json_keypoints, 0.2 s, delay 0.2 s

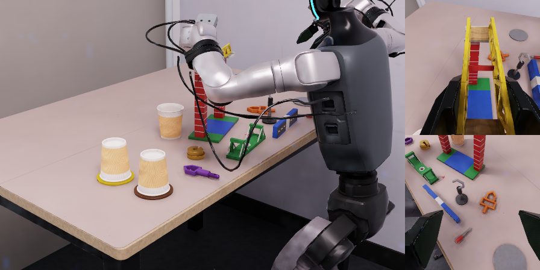R 229 -294 208, 48 65 -59, 80 -60 -1, 82. L 347 -2 208, 26 -86 -44, -96 -29 1, 36. Camera -489 1169 564, 55 -75 -37, -80 -60 1
{"right": {"points": [171.8, -371.8, 278.1, 188.5, -263.1, 208.0, 270.1, -324.1, 207.0]}, "left": {"points": [315.7, 101.1, 260.3, 320.1, -10.4, 207.9, 373.4, 6.0, 207.3]}}

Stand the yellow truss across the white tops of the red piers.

{"right": {"points": [171.7, -371.7, 278.1, 188.5, -263.1, 208.0, 270.0, -324.1, 206.9]}, "left": {"points": [314.0, 100.6, 257.1, 308.8, -13.6, 204.3, 382.3, 8.9, 204.3]}}
